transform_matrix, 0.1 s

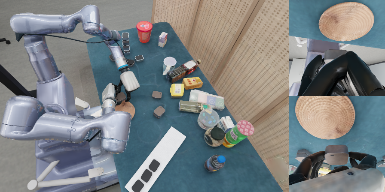R 272 3 110, 49 11 -86, -21 98 0, 46, tips 8 92 122, -3 130 144, -13 80 91, -31 83 85, -46 81 73. L 300 9 109, -65 -20 -74, 30 -95 0, 62, tips 14 88 125, 30 139 139, 33 73 86, 42 80 64, 58 79 56. Camera 252 -503 907, 17 50 -85, 95 -32 0
right matrix: -0.844 -0.214 0.492 0.272 -0.183 0.977 0.110 0.003 -0.504 0.003 -0.864 0.110; gripper: 0.046; thumb: 0.008 0.092 0.122; index: -0.003 0.130 0.144; middle: -0.013 0.080 0.091; ring: -0.031 0.083 0.085; little: -0.046 0.081 0.073
left matrix: 0.703 0.298 -0.645 0.300 0.219 -0.954 -0.203 0.009 -0.676 0.002 -0.736 0.109; gripper: 0.062; thumb: 0.014 0.088 0.125; index: 0.030 0.139 0.139; middle: 0.033 0.073 0.086; ring: 0.042 0.080 0.064; little: 0.058 0.079 0.056

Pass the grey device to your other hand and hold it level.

right gripper: 0.026
left matrix: 0.703 0.298 -0.646 0.299 0.219 -0.955 -0.202 0.010 -0.677 0.000 -0.736 0.109; gripper: 0.026; thumb: 0.013 0.092 0.121; index: 0.031 0.132 0.139
